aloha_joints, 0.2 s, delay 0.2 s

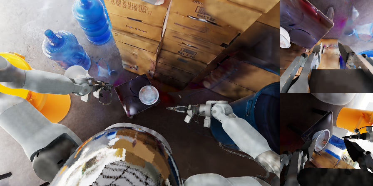R joints -2 20 -65 94 -85 40 39, 328 -148 344, -8 84 -53, -29 49 82, 67. L joints 118 31 -35 -116 64 4 13, 390 291 300, 43 -23 -87, 21 97 -15, 41. Camera 132 -2 1228, 27 7 -96, 27 -96 0
[2.058, 0.549, -0.617, -2.030, 1.116, 0.073, 0.224, 0.44, -0.035, 0.346, -1.132, 1.638, -1.488, 0.691, 0.688, 0.72]

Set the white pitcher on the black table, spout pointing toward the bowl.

[1.760, 0.545, -0.351, -1.950, 1.118, -0.159, 0.156, 0.45, -0.035, 0.346, -1.132, 1.638, -1.488, 0.691, 0.688, 0.74]
